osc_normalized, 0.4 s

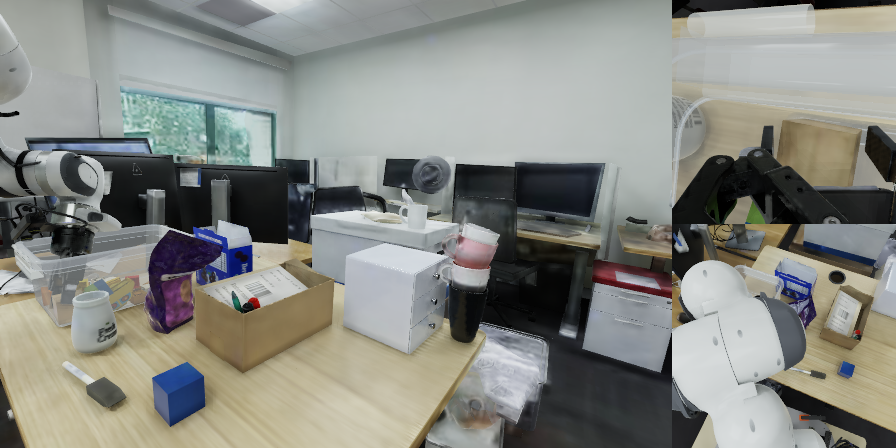R 344 254 38, -34 -40 -85, -5 91 -41, 71. Camera 138 -597 360, 81 56 -19, 57 -82 3

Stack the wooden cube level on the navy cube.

[0.027, 0.095, 0.033, 0.279, -0.100, -0.091, -0.56]
